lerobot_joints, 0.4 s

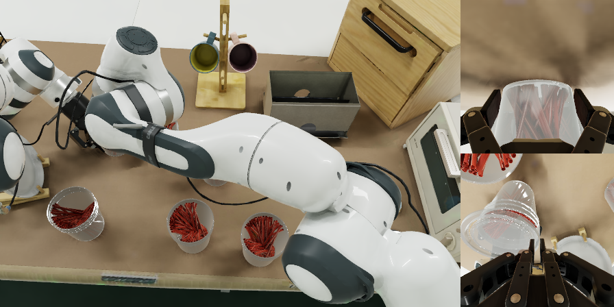R joints 46 45 7 -60 11 130 148, 497 325 158, 9 46 -88, -98 19 0, 11. L joints -3 31 11 -100 -39 96 -35, 551 336 11, -32 -63 -70, 89 -45 0, 84. Camera 2 6 857, 53 -1 -85, 3 -100 4
{"right_j1.pos": 46.3, "right_j2.pos": 45.3, "right_j3.pos": 7.4, "right_j4.pos": -59.8, "right_j5.pos": 10.9, "right_j6.pos": 129.6, "right_j7.pos": 147.7, "right_grip.pos": 12, "left_j1.pos": -3.0, "left_j2.pos": 31.3, "left_j3.pos": 10.9, "left_j4.pos": -99.9, "left_j5.pos": -39.5, "left_j6.pos": 95.5, "left_j7.pos": -35.3, "left_grip.pos": 96}

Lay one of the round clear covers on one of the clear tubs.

{"right_j1.pos": 47.5, "right_j2.pos": 47.9, "right_j3.pos": 6.8, "right_j4.pos": -56.5, "right_j5.pos": 10.2, "right_j6.pos": 128.9, "right_j7.pos": 149.4, "right_grip.pos": 0, "left_j1.pos": -3.0, "left_j2.pos": 31.3, "left_j3.pos": 10.9, "left_j4.pos": -99.9, "left_j5.pos": -39.5, "left_j6.pos": 95.5, "left_j7.pos": -35.3, "left_grip.pos": 50}
